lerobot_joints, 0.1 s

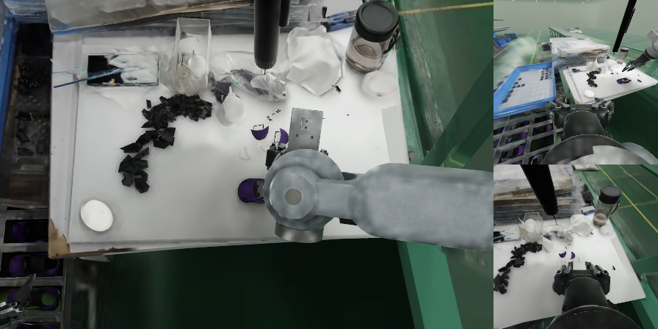R joints 8 61 -76 103 131 4 72, 507 -78 47, 49 -6 -87, -13 -99 0, 37. L joints 128 -71 -74 -135 -28 31 30, 305 346 139, 78 -21 -59, -26 -97 0, 102. Camera 155 3 991, 33 0 -94, 0 -100 0
{"right_j1.pos": 8.4, "right_j2.pos": 60.6, "right_j3.pos": -75.6, "right_j4.pos": 103.4, "right_j5.pos": 131.4, "right_j6.pos": 4.1, "right_j7.pos": 71.6, "right_grip.pos": 37, "left_j1.pos": 127.7, "left_j2.pos": -70.6, "left_j3.pos": -73.8, "left_j4.pos": -135.0, "left_j5.pos": -27.9, "left_j6.pos": 31.5, "left_j7.pos": 30.4, "left_grip.pos": 100}

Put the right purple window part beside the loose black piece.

{"right_j1.pos": 8.0, "right_j2.pos": 62.7, "right_j3.pos": -75.1, "right_j4.pos": 100.9, "right_j5.pos": 131.9, "right_j6.pos": 4.3, "right_j7.pos": 71.8, "right_grip.pos": 37, "left_j1.pos": 127.7, "left_j2.pos": -70.6, "left_j3.pos": -73.8, "left_j4.pos": -135.0, "left_j5.pos": -27.9, "left_j6.pos": 31.5, "left_j7.pos": 30.4, "left_grip.pos": 100}
